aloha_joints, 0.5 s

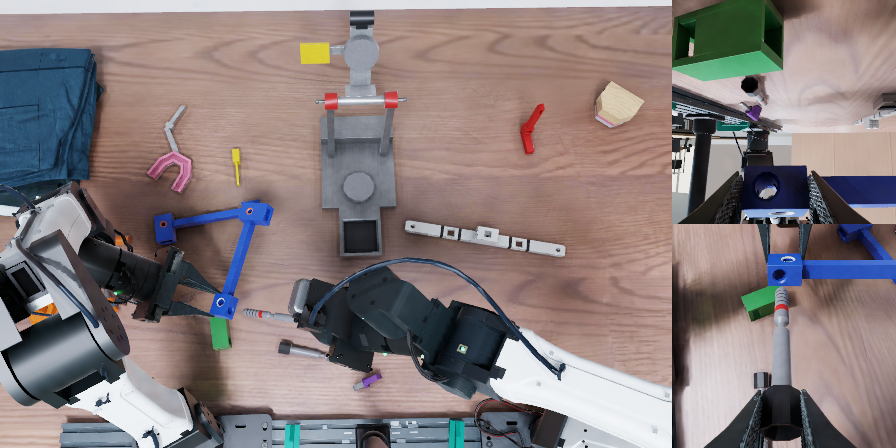R joints 61 74 44 -11 -12 -10, 149 88 152, 18 74 -65, 97 -24 0, 16. L joints 27 108 59 -87 37 -32, 188 237 91, -22 -80 -57, 97 -25 -1, 31. Camera 22 55 891, 33 0 -94, -1 -100 0
[0.467, 1.886, 1.033, -1.510, 0.643, -0.553, 0.34, 1.066, 1.294, 0.760, -0.193, -0.205, -0.175, 0.18]

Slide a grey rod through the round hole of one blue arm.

[0.470, 1.886, 1.031, -1.509, 0.645, -0.559, 0.00, 1.111, 1.363, 0.820, -0.146, -0.132, -0.125, 0.02]
